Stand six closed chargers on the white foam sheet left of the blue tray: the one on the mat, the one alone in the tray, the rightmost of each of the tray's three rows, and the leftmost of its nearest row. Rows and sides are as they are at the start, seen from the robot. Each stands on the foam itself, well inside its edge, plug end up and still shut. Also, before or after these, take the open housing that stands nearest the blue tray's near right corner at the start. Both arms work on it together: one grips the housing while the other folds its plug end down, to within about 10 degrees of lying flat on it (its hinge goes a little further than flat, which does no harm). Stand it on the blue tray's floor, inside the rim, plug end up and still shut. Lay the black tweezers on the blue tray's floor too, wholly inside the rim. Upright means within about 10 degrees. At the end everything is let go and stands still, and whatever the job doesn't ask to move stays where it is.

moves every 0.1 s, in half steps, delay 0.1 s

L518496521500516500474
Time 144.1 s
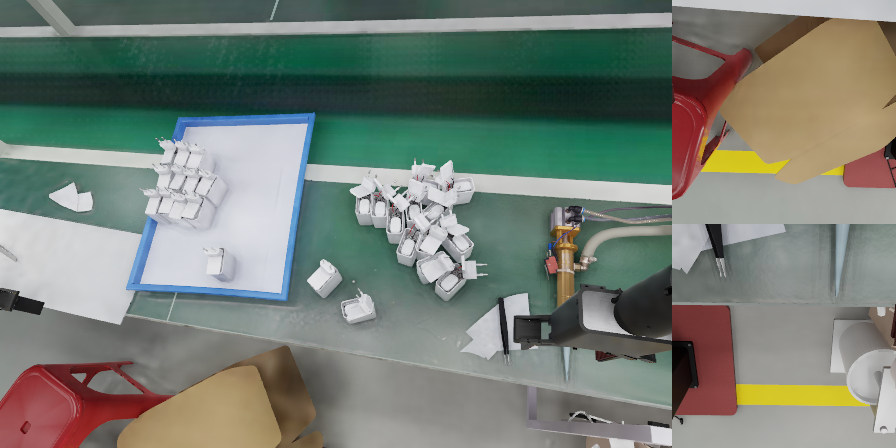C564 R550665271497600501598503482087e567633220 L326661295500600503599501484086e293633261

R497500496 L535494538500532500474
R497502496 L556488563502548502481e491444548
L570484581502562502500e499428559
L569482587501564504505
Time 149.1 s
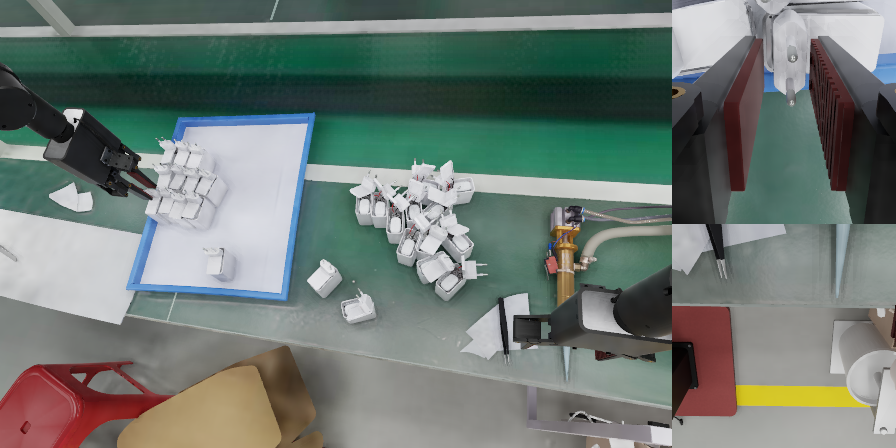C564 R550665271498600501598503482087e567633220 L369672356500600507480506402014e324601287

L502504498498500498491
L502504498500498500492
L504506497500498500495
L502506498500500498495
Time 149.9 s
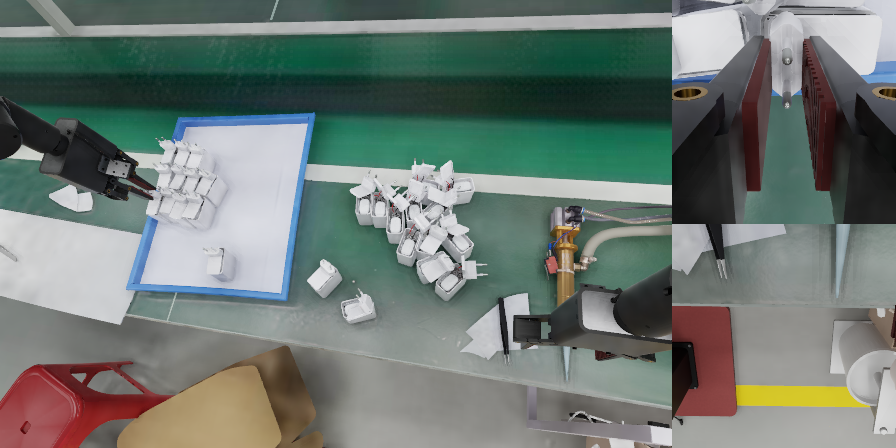C564 R550665271498600501598503482087e567633220 L370671353503598520480520404012e313609283

L493502473530500495490
L493504471530502495490
L493502471531502492490
L493502471531502492490
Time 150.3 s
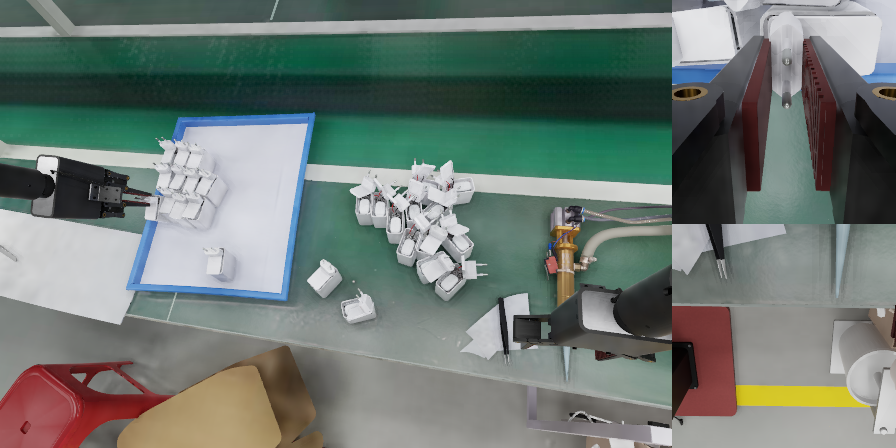C564 R550665271498600501598503482087e567633220 L369670350506592540482540410012e300616277

L491480475520502496490
L492458477510500498490
L496450489
L498456490
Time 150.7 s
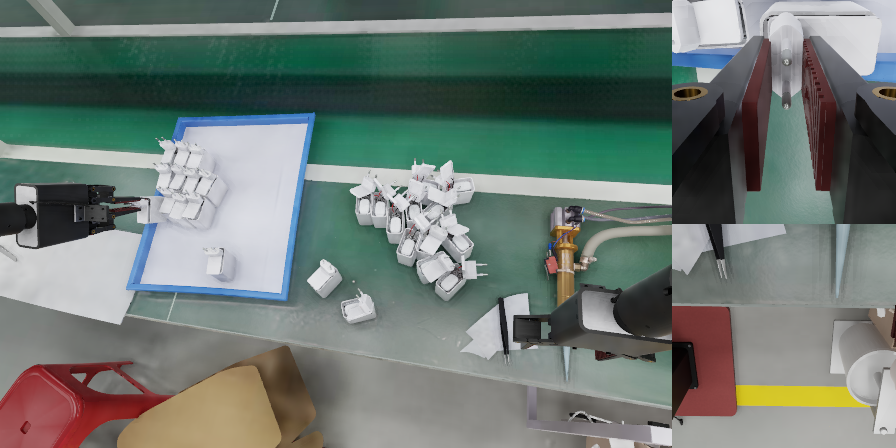C564 R550665271498600501598503482087e567633220 L367663346509585552482552417012e292619271

L499476494
L502494498
L502502498
L501504496
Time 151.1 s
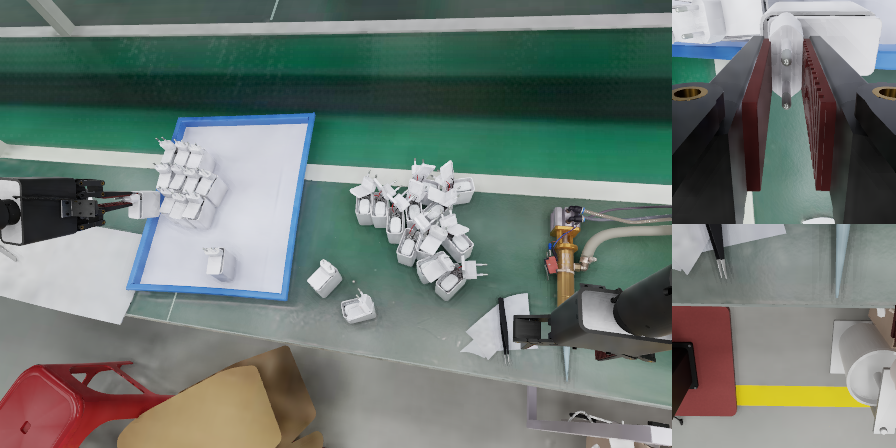C564 R550665271498600501598503482087e567633220 L367659345509585552483553417012e292617273

L501504496
L501504496
L502504498
L502504498
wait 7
L500472500500504500490
L498444498500508500490
L496418501502510500490
L492406499500512500490
L458436491500512498490
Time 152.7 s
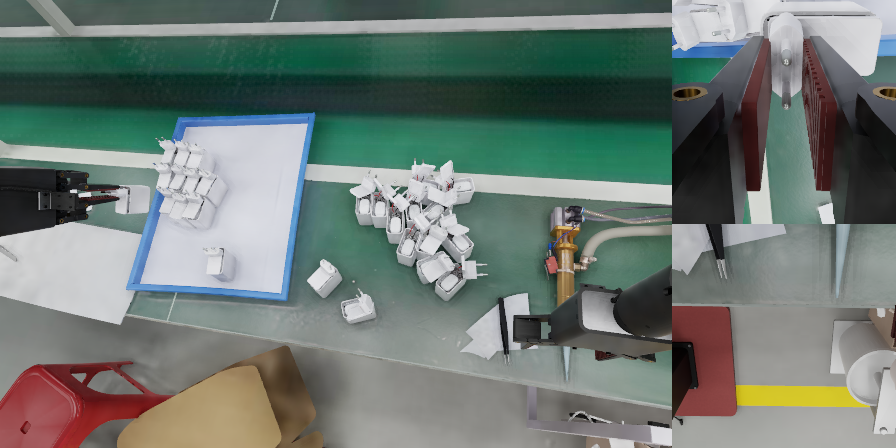C564 R550665271498600501598503482087e567633220 L366646344512586550476552418012e288613274

L426470485502510498490
L396512476500512500490
L379536471500514500490
L368550467500512500490
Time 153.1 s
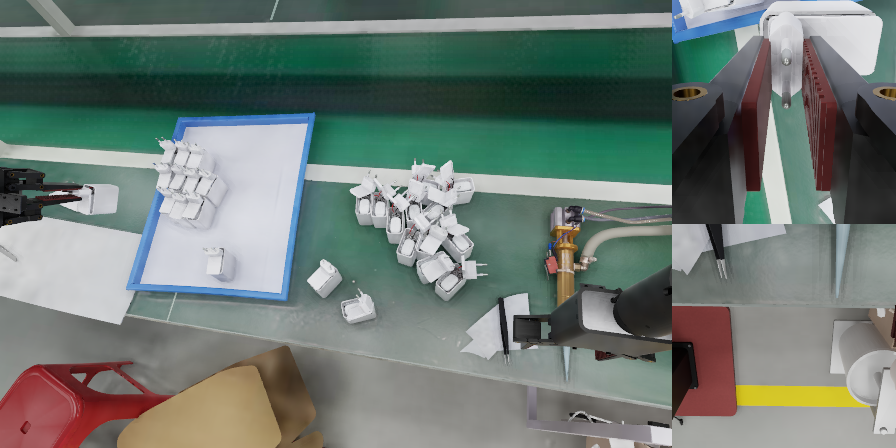C564 R550665271498600501598503482087e567633220 L351644341518585549469553421012e275611266

L368554465498512502490
L368554467498512500490e417512369
L370554467498512500490e437518369
L386558468496510499490
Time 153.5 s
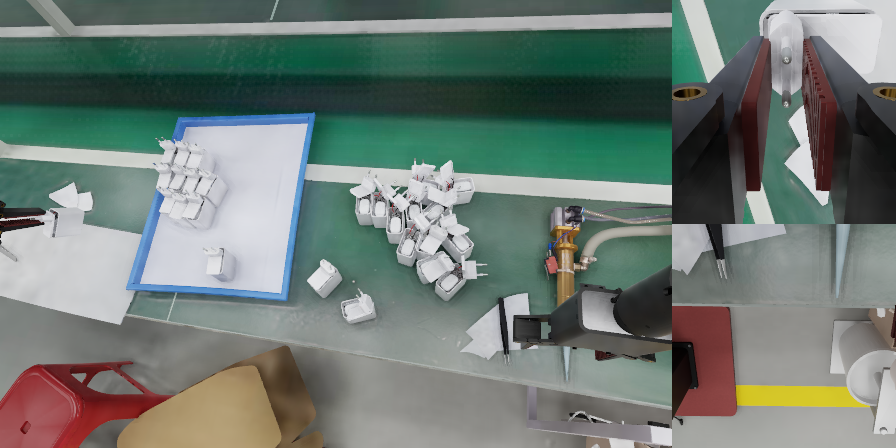C564 R550665271498600501598503482087e567633220 L322655334524585547457553427012e254613239

L404558473496508499490
L440570483
L474580491
L495562497
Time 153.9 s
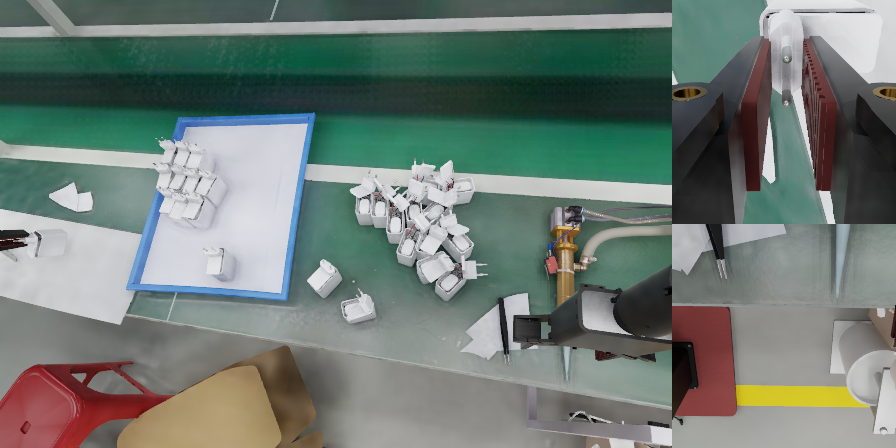C564 R550665271498600501598503482087e567633220 L309668331526585545455552428012e250617225

L500542500496500501490
L506520511485500509490
L512506520476500515490
L513498528475502517490
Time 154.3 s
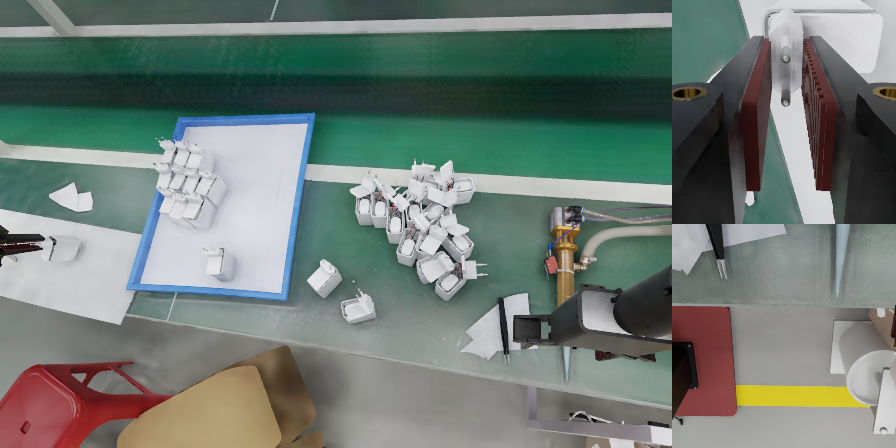C564 R550665271498600501598503482087e567633220 L311673333522590537453543423012e253616233

L513500528475502517490
L513502528473500517490
L515504528473500517490
L517502523478502514490
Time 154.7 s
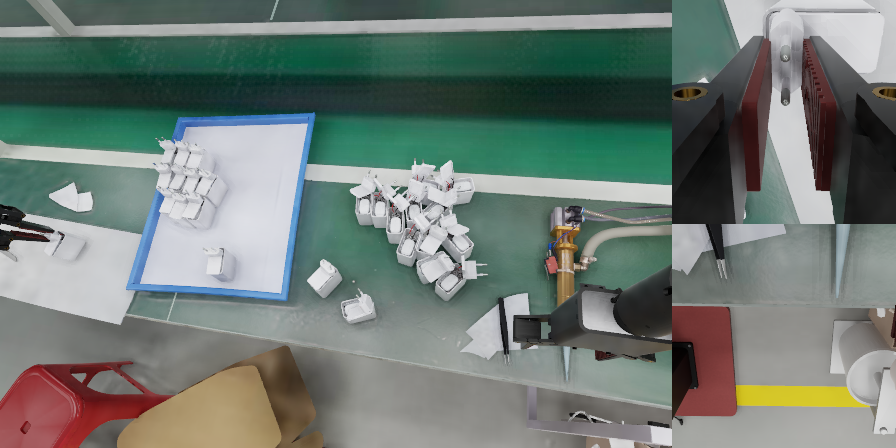C564 R550665271498600501598503482087e567633220 L313674338511598518450521416012e262610255

L512504520480502514490
L508502511489500508490
L505498505
hold
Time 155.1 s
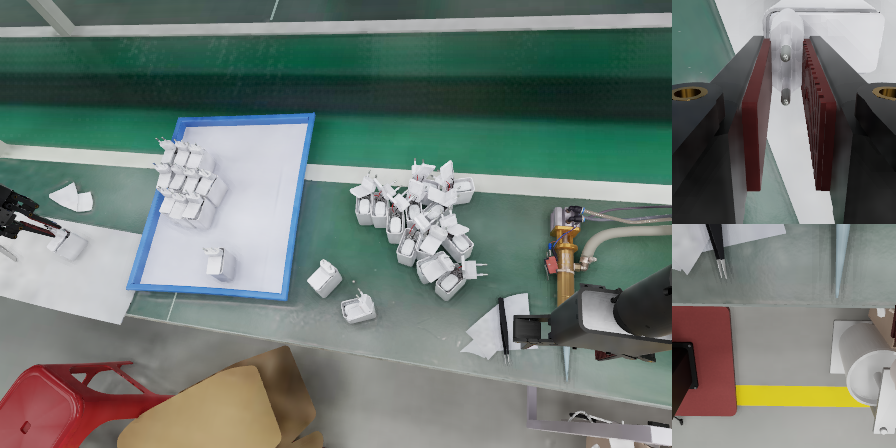C564 R550665271498600501598503482087e567633220 L314675339505599509448510415012e271608266

hold
L500502500500500500527
L500502500500500500527
L500500500500500500523
L500500500500500500507
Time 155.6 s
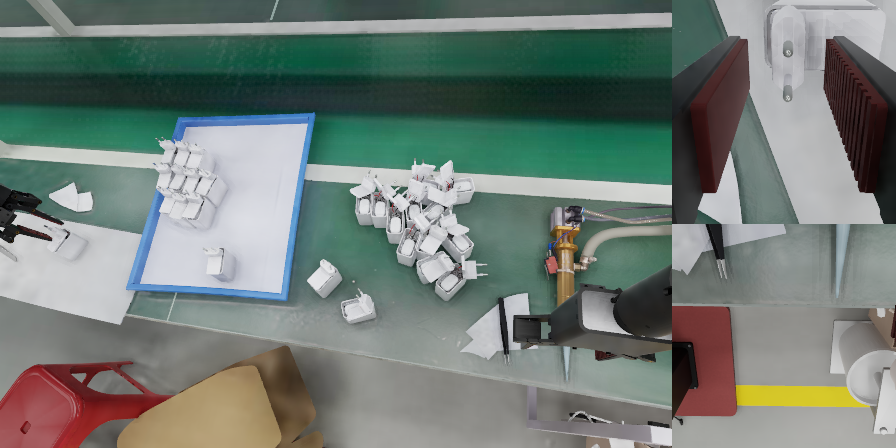C564 R550665271498600501598503482087e567633220 L314675339505599509448510415036e271608266

hold
hold
L500470500
L500440500
L527432505500498500524
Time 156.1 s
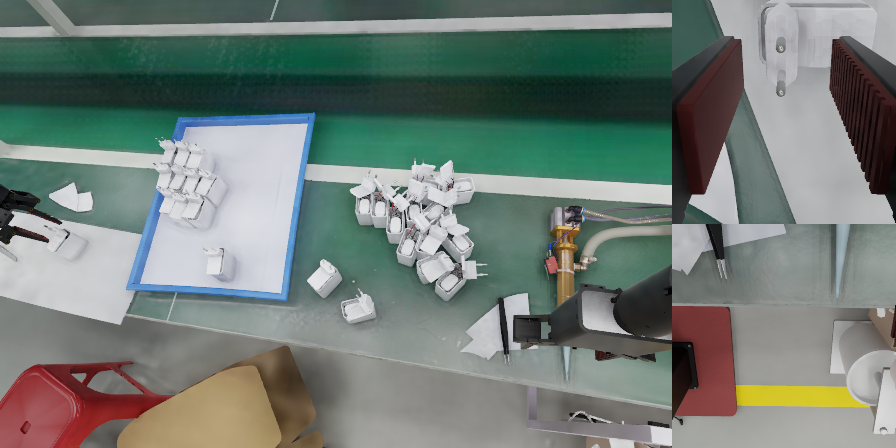C564 R550665271498600501598503482087e567633220 L314672339504600508448509415036e272607267

L559432510498496500524
L596450515498492500517
L621468516498490500500
L633478516496492501500
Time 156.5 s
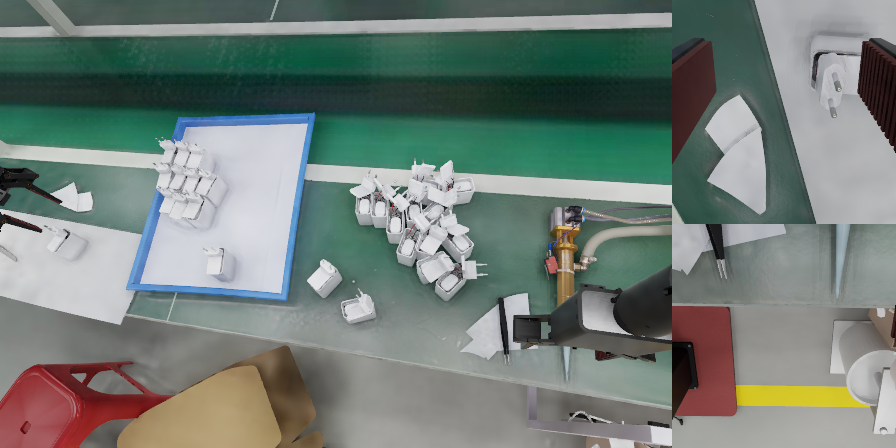C564 R550665271498600501598503482087e567633220 L328660341503600507454508412058e283603276

L633480518496492501500
L635480516498490500500
L633480514498490500500
L635482516496492501500
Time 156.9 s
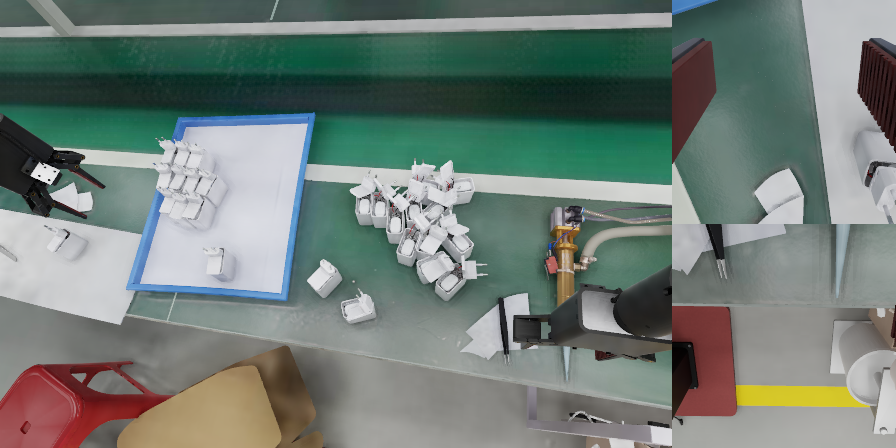C564 R550665271498600501598503482087e567633220 L357656345502600505462505408058e309599286

L631482517496490501500
L633480514496488503500
L635480514498490502500
L624488512498490500500
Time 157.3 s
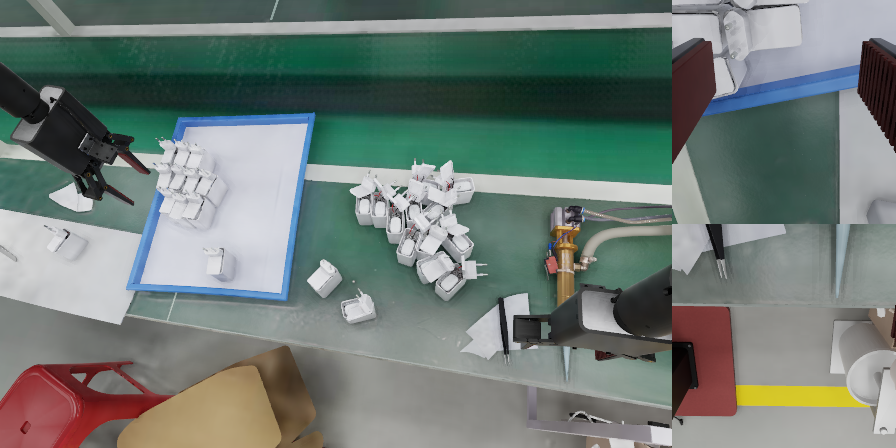C564 R550665271498600501598503482087e567633220 L384653348500600502470502405058e335590288

L610498510496490501500
L570522505
L535538500
L508530499
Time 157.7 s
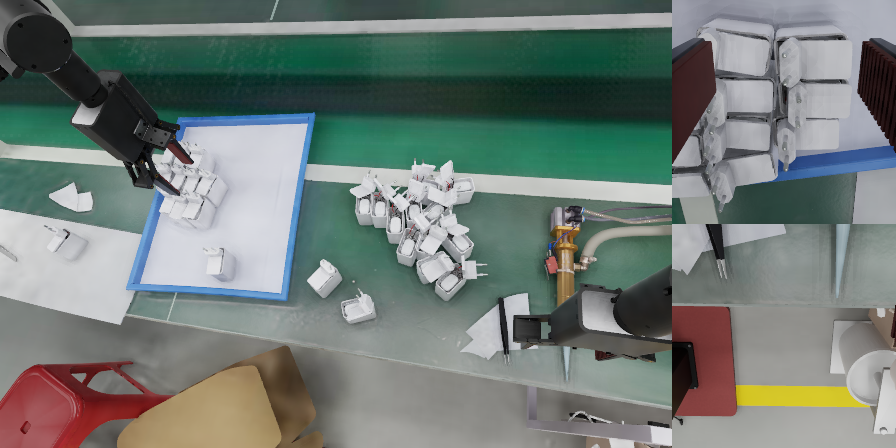C564 R550665271498600501598503482087e567633220 L399655350500600501475501403058e355581285

L500512500
hold
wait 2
L486520503502498500493
L473540507500498500493
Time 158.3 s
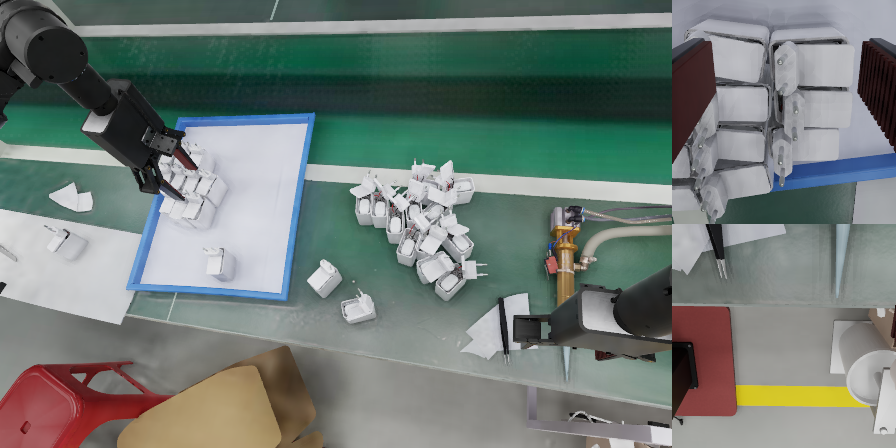C564 R550665271498600501598503482087e567633220 L399659350500600502475502403058e354585285

L472560505500498500486
L480566504500496500486
L488552502500500500486
L496536501500500500486
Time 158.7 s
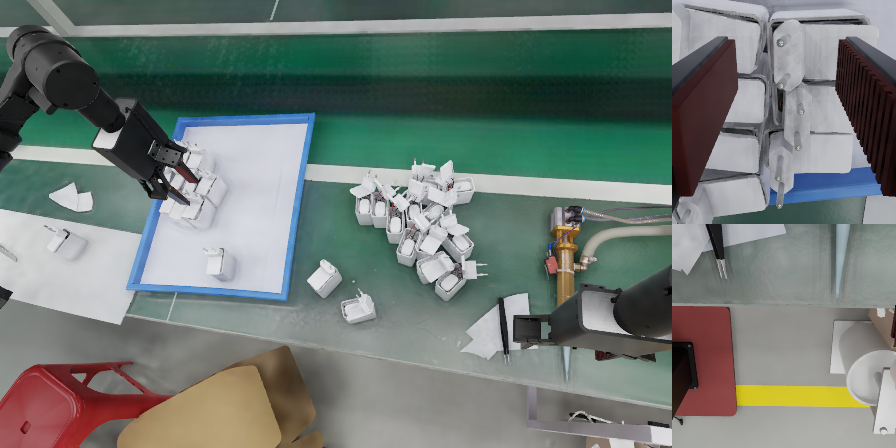C564 R550665271498600501598503482087e567633220 L394670351500600501477501403038e350591285

L500518498498500500486
L500506498498500500486
L500500500500500500486
L500500500500500500488
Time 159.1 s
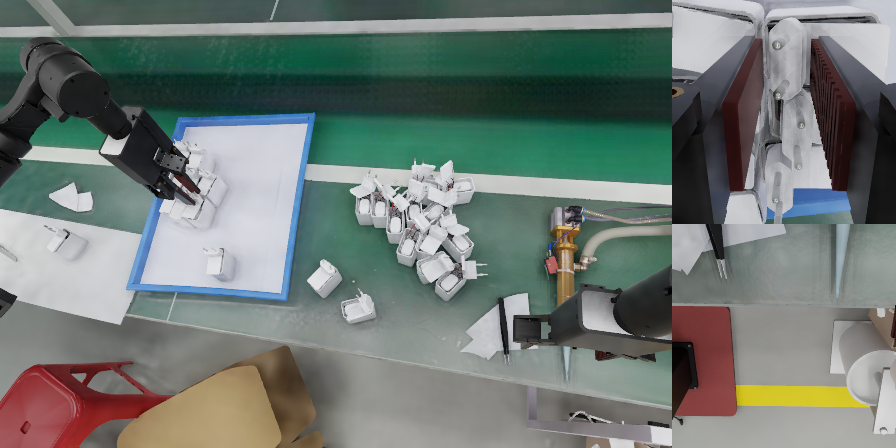C564 R550665271498600501598503482087e567633220 L394673351499600500477500403015e350592285

L500500500500500500491
L500500500500500500491
L500500500500500500495
L500500500500500500495
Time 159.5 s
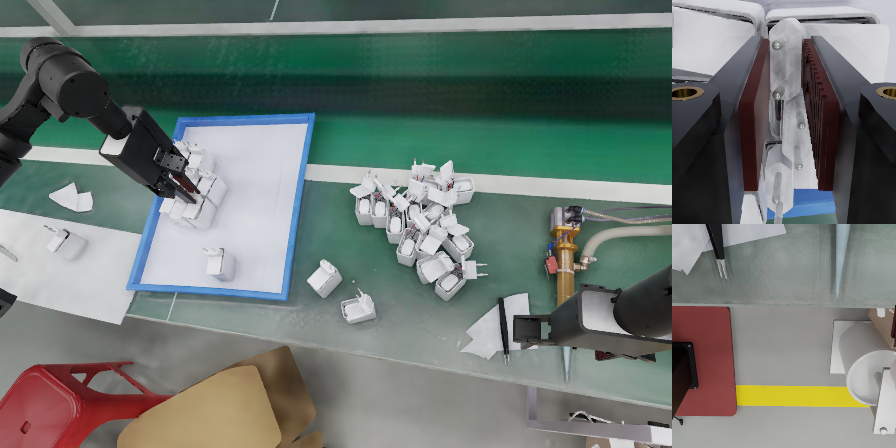C564 R550665271498600501598503482087e567633220 L394673351499600501476500403013e347594285

L501498492512500498495
L499494484524500496490
L490498477530504495490
L490498479531502494490
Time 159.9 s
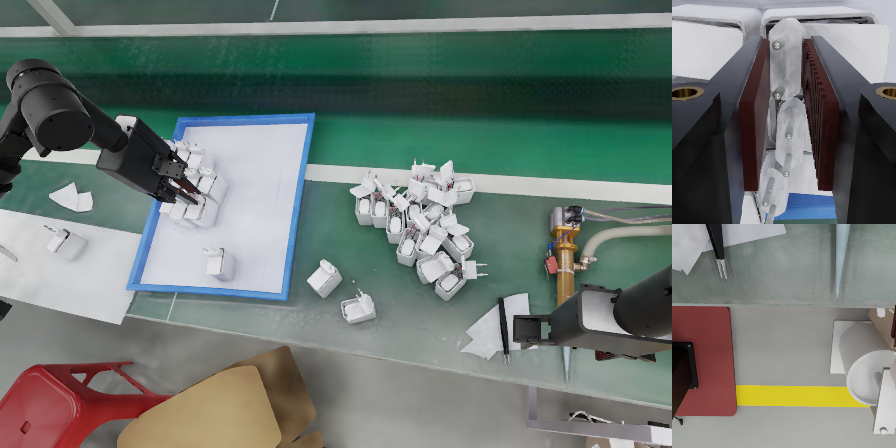C564 R550665271498600501598503482087e567633220 L395671349503599515477515404013e336604284

L491500475530502495490
L493498475530502495490
L493498475531502494490
L493496475532502496490
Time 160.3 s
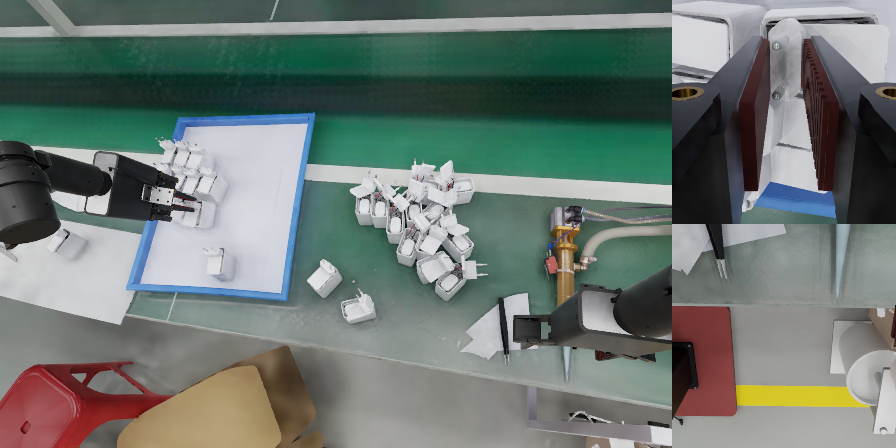C564 R550665271498600501598503482087e567633220 L394670345506594534479535409013e323614281

L496476478520502498490
L501454482510502498490
L504444491506500499490
L505452493
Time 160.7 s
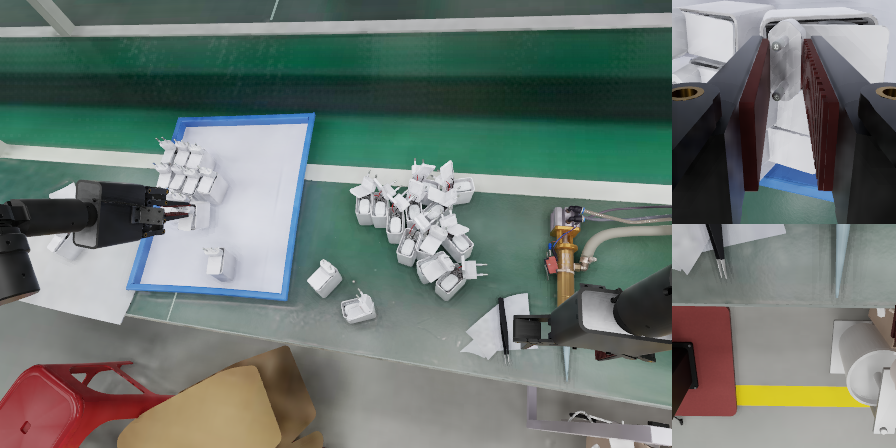C564 R550665271498600501598503482087e567633220 L394663340508588547478547415013e317618279

L504472497
L502490500
hold
hold
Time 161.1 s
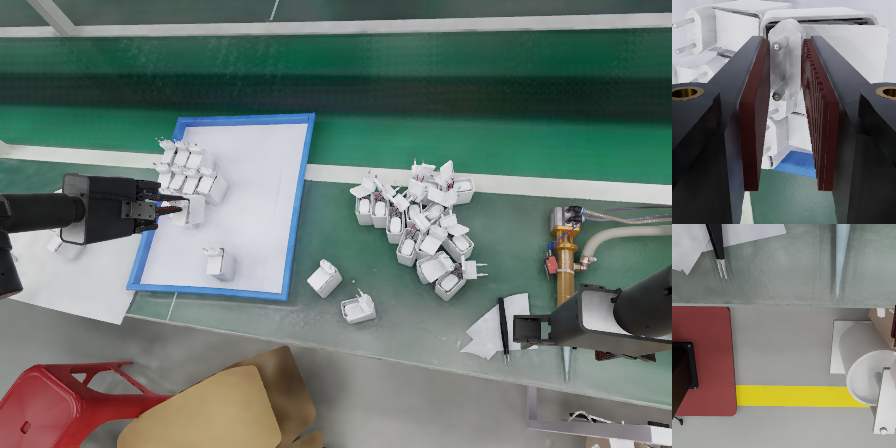C564 R550665271498600501598503482087e567633220 L394659340508588547478548415013e318616280

hold
L500472500500504500490
L498446500500506500490
L492420501502508498490
L486408499500510498490
L448434493500510500490
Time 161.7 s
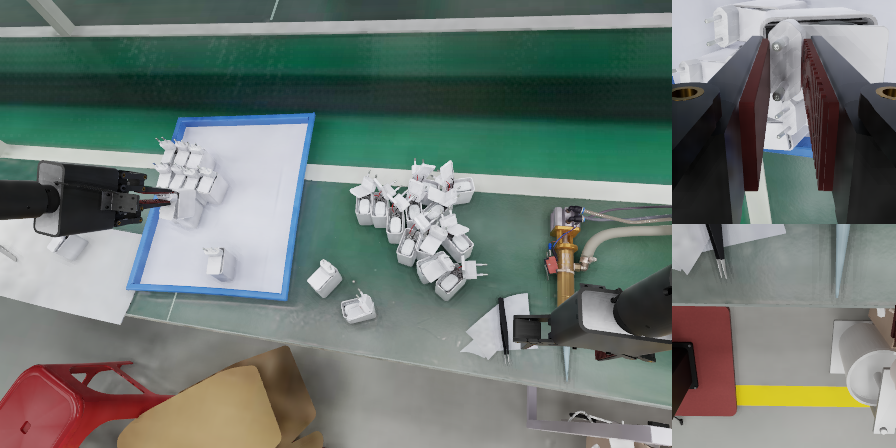C564 R550665271498600501598503482087e567633220 L393646339511588546473547416013e315613282

L416468487502510500490
L385492483500510500490
L370500479500512500490
L364506478500512500490
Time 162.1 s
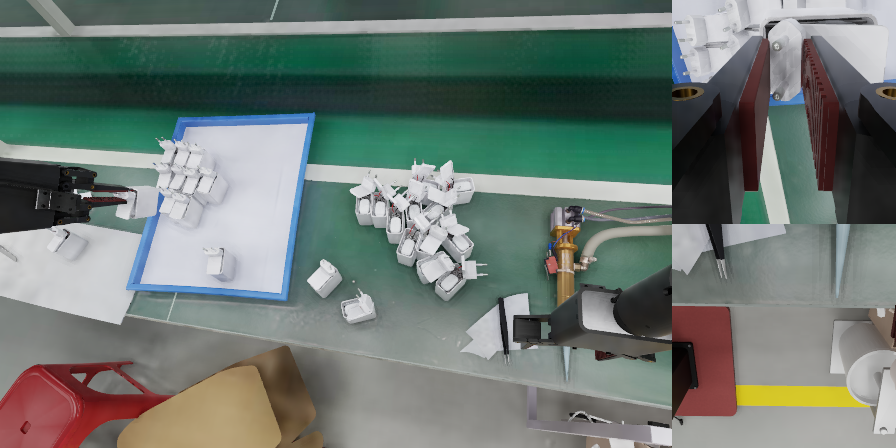C564 R550665271498600501598503482087e567633220 L372641336516588545465547419013e299612278

L366512478500512500490
L368534480498510500490
L372548479498510500490
L378562478498510500490
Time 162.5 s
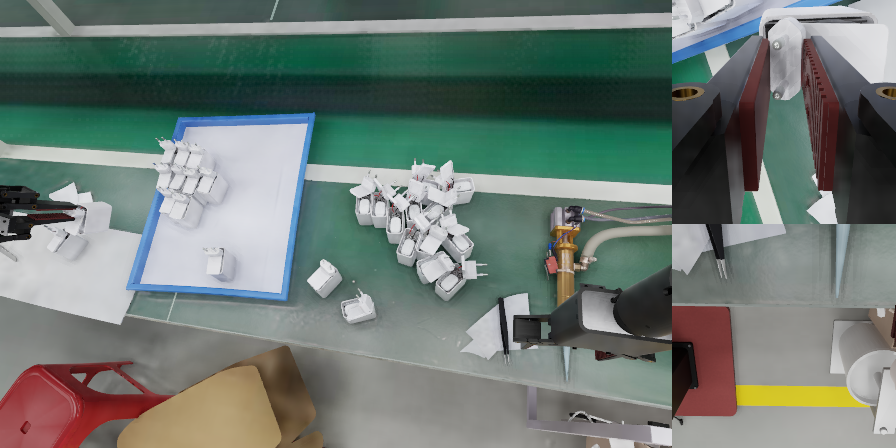C564 R550665271498600501598503482087e567633220 L346647331521588543457547423013e274615262

L380568477498510500490
L396576478498508500490
L415580481498504500490
L449580487
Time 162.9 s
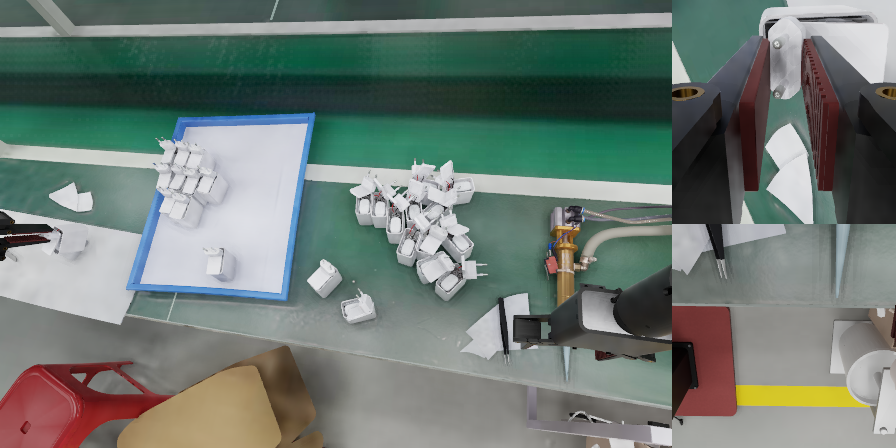C564 R550665271498600501598503482087e567633220 L326661328524588541450547427013e259620241

L479578494
L498556498496500501490
L502536502492500503490
L508516513485500509490
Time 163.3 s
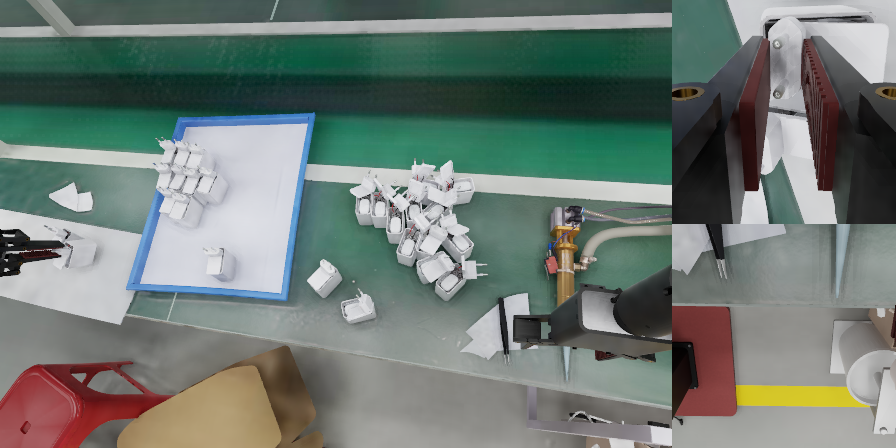C564 R550665271498600501598503482087e567633220 L324673327523589539450545426013e259622237

L512504522478500512490
L513502526475502517490
L516500530475500517490
L517502527474500515490
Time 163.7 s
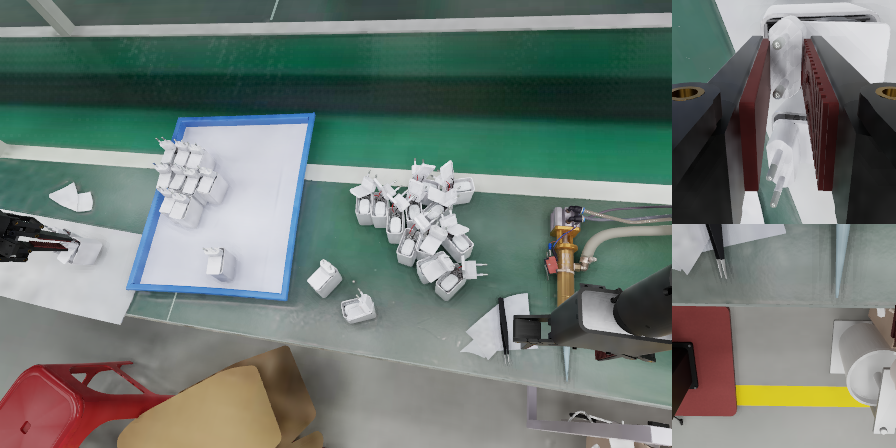C564 R550665271498600501598503482087e567633220 L326674332512597522446525419013e268617255

L519500527476500515490
L517502523478500514490
L516502519480500512490
L510500512489500506490
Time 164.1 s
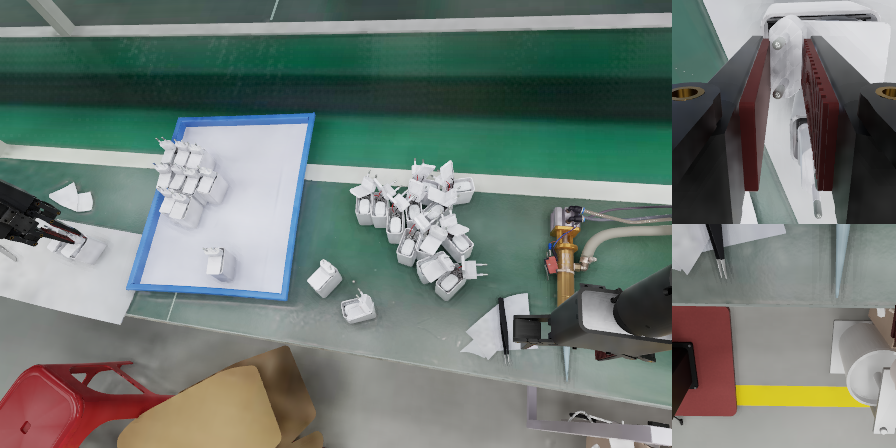C564 R550665271498600501598503482087e567633220 L328675336502600505445505416013e280613269

L507496505
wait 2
L500502500
L500504500
L500504500500500500526
L500504500500500500526
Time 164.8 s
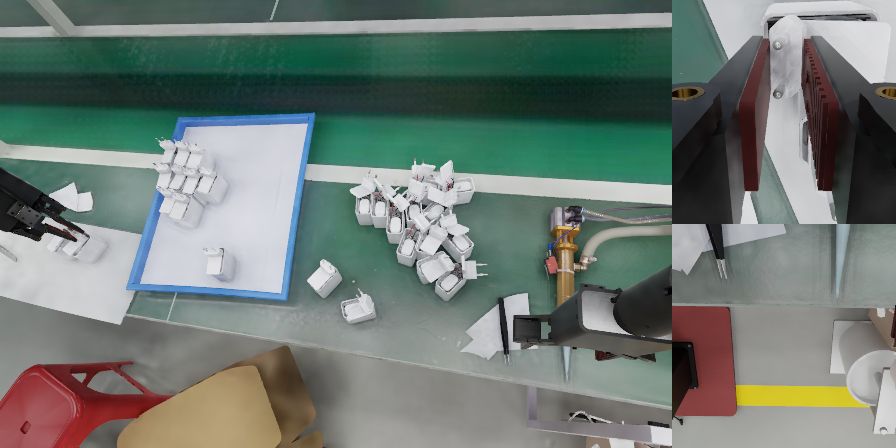C564 R550665271498600501598503482087e567633220 L329675336501600504445504416015e284612272

L500502500500500500522
L500500500500500500506
hold
hold
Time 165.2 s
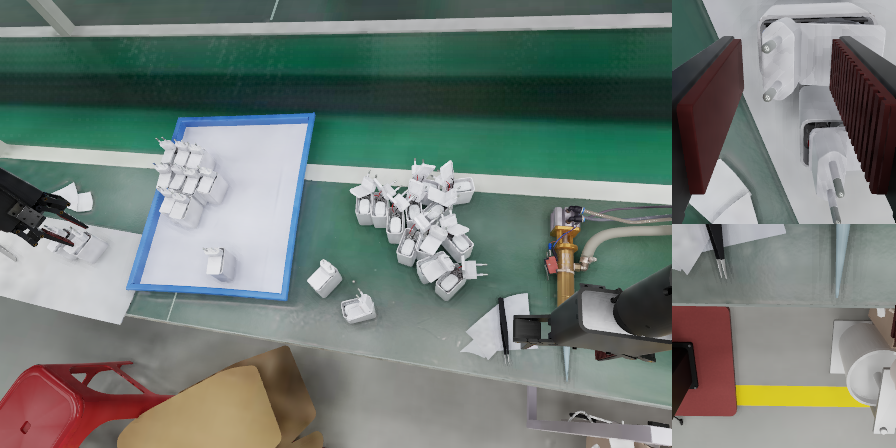C564 R550665271498600501598503482087e567633220 L329676336501600504445504416036e284612273

L500472500
L500444500
L520428509
L539424515502498498500
L578444524504496497538
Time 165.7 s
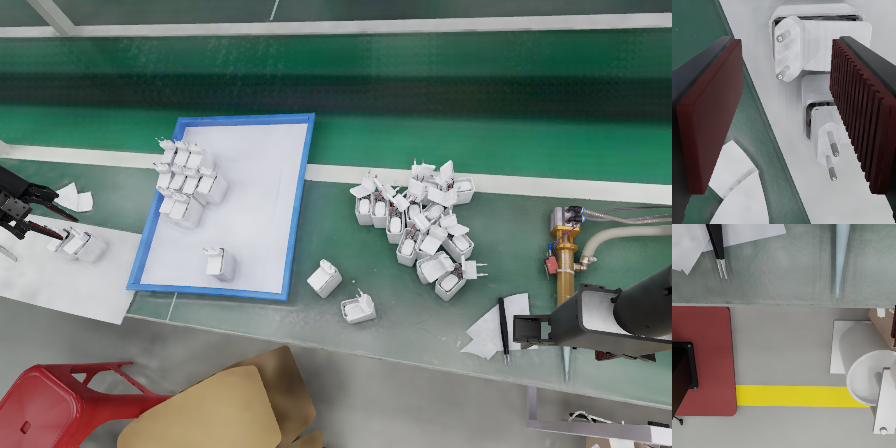C564 R550665271498600501598503482087e567633220 L332663337501600504446504416036e289608277

L605470531504494497538
L622482532504496497528
L622486534504496497509
L622490534504494497500
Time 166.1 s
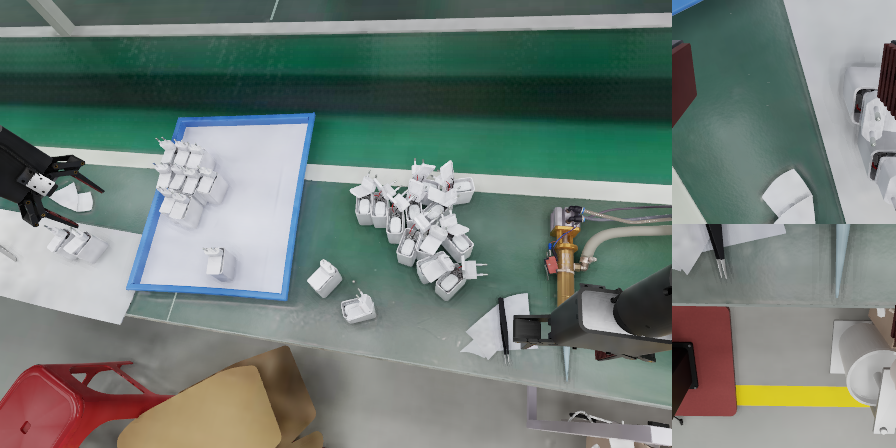C564 R550665271498600501598503482087e567633220 L351659342503600505450506414072e303604283

L624492534504494499500
L624492532504496499500
L624492534504494497500
L622492532504494497500
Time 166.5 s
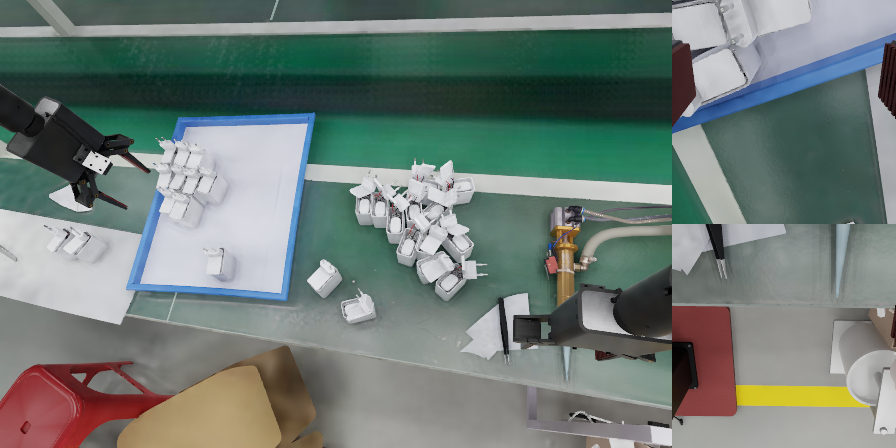C564 R550665271498600501598503482087e567633220 L379658351504600509455509411073e328598287

L624492532504494497500
L613502528504494497500
L600510524504494499500
L559526513
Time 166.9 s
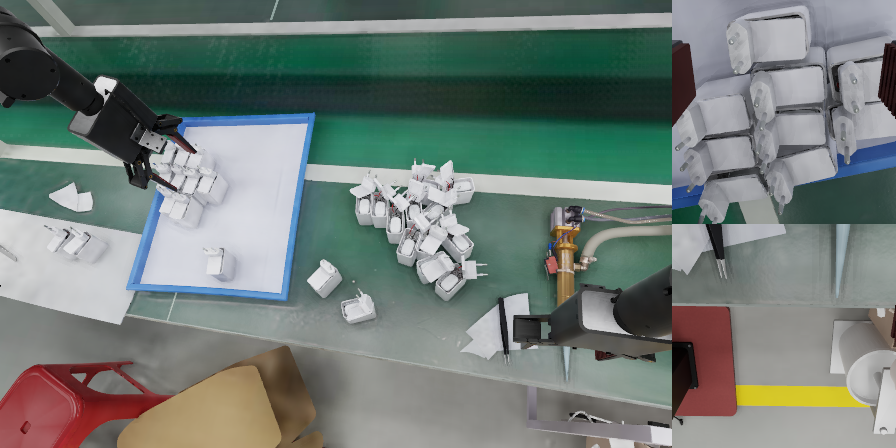C564 R550665271498600501598503482087e567633220 L402658357505599511460512409073e347590286

L525540504
L504530501
L500510500
hold
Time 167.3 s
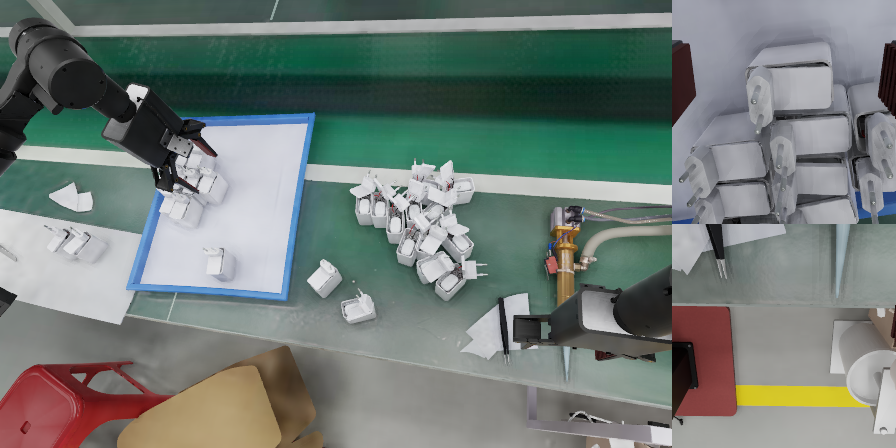C564 R550665271498600501598503482087e567633220 L405664358504599511460512409073e354589284

hold
hold
hold
L482526515502486500500
L465554529502472500500
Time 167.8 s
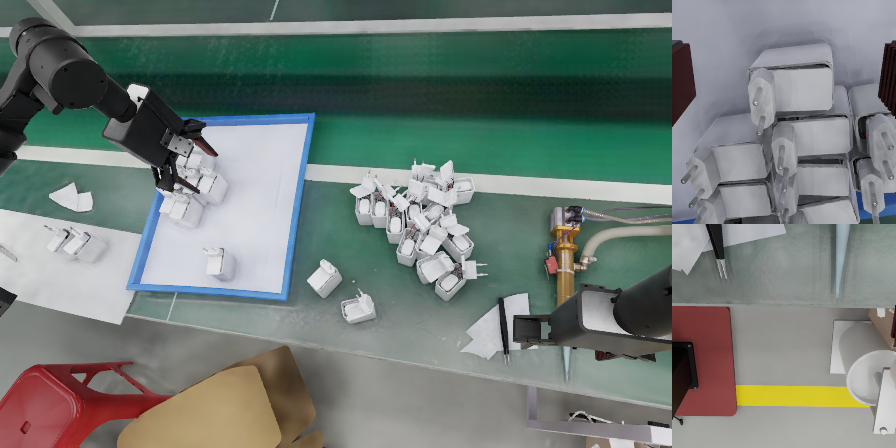C564 R550665271498600501598503482087e567633220 L405665359505599513463514408073e354590284

L469584520500482500500
L483596509500494500500
L494578501500498500495
L498552498500498500495
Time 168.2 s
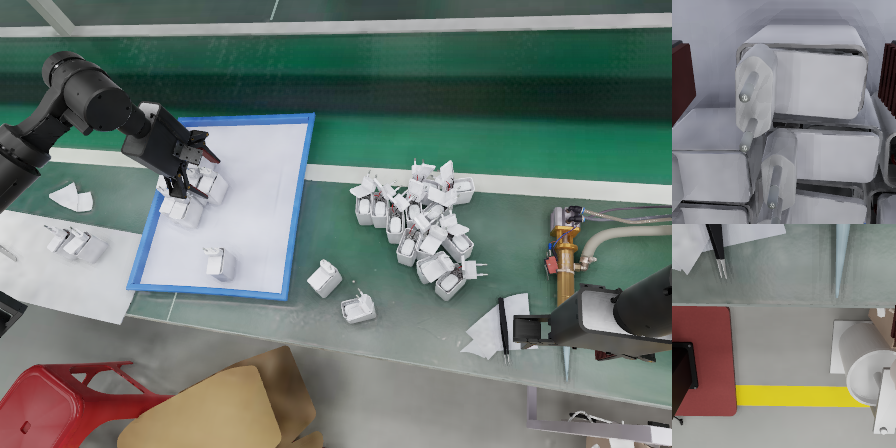C564 R550665271498600501598503482087e567633220 L400680362503599514472514405073e353595283

L500524498500500500495
L500508498500500500493
L500502500500500500493
L500500500500500500493
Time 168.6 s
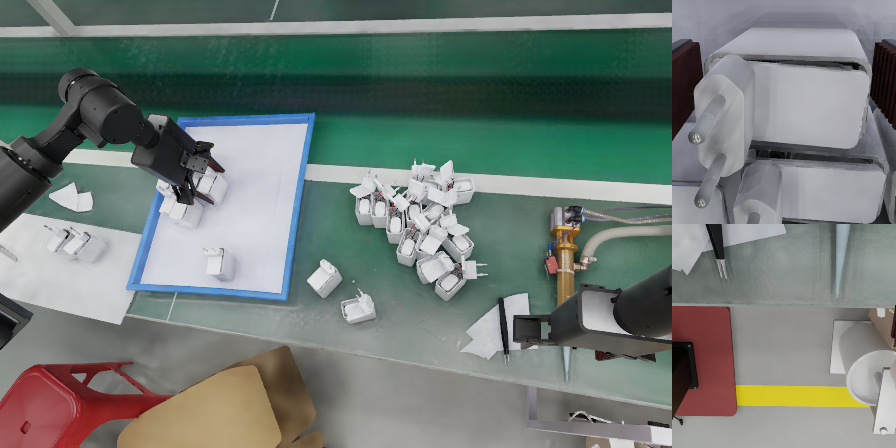C564 R550665271498600501598503482087e567633220 L400685362503599514472514405062e353597282

L500500500500500500493
L500500500500500500493
L500500500500500500493
L500500500500500500493
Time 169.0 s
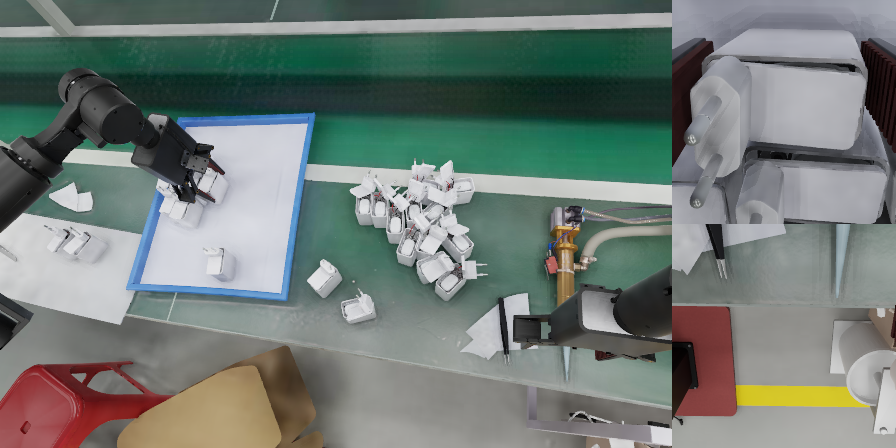C564 R550665271498600501598503482087e567633220 L400685362503599514472514405057e353597282

L500500500500500500495
L500500500500500500495
L506472497500500500507
L513442496
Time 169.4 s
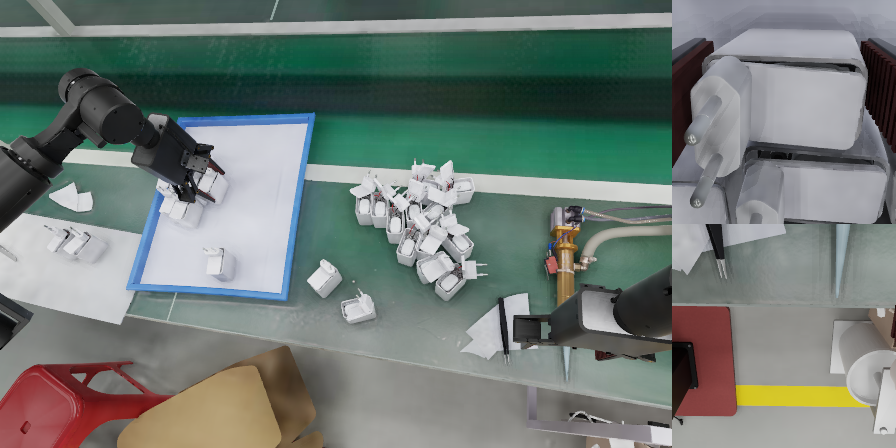C564 R550665271498600501598503482087e567633220 L400684362503599513472514405057e353596283

L512432498
L508432501
L502460502
L502486502
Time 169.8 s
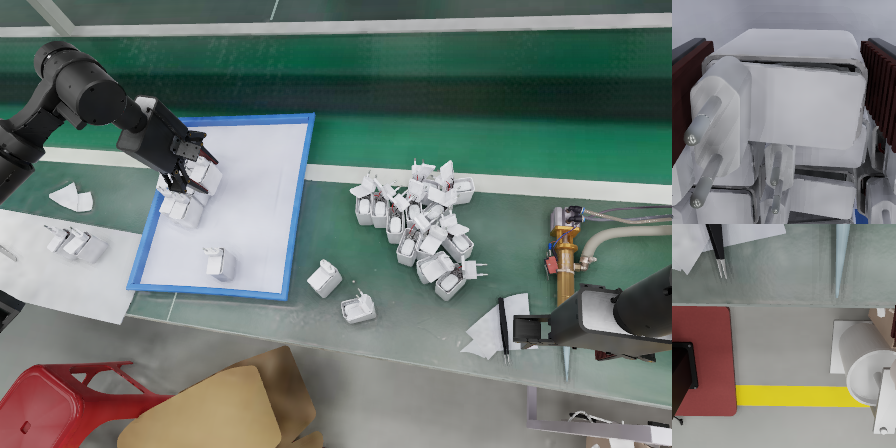C564 R550665271498600501598503482087e567633220 L402671362503599515471515405057e354592284

hold
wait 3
L498470498
L498440498500504500500
L478426492500506500500
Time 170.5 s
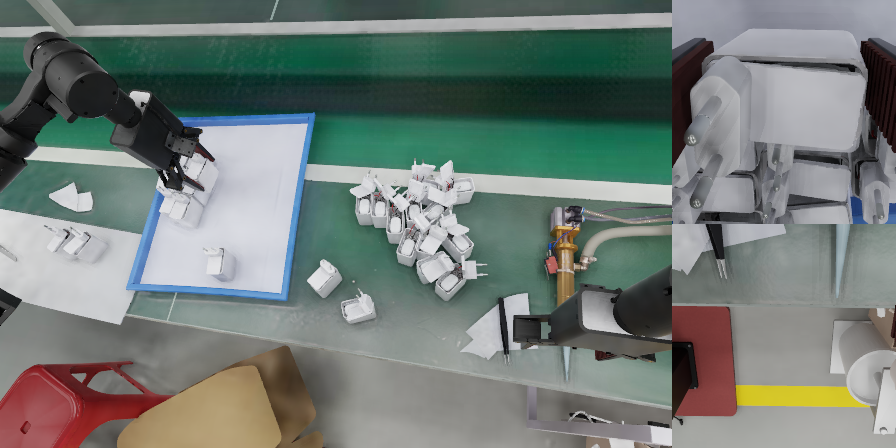C564 R550665271498600501598503482087e567633220 L401666361503599514471514405057e351591285

L458424483500506500500
L423456469500508500500
L390490455500508500500
L375504450498508500500
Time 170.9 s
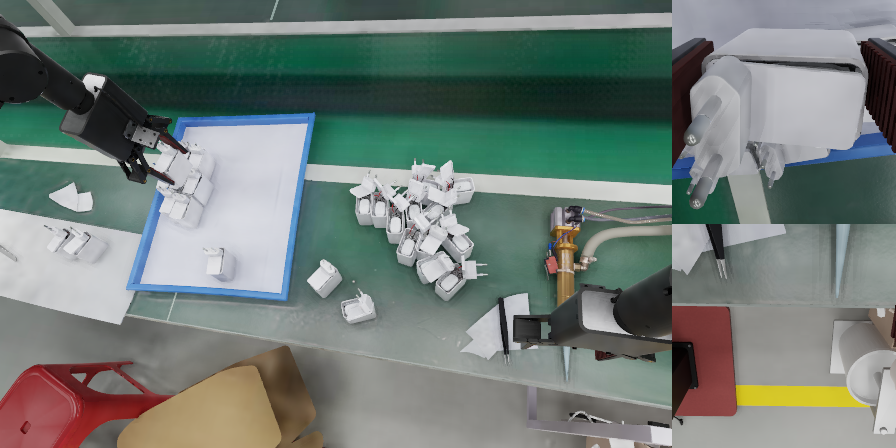C564 R550665271498600501598503482087e567633220 L388655355504599513466514407057e336595287

L373504450498508500500
L373502450500506500500
L373502448500506502500
L374502446500508502500
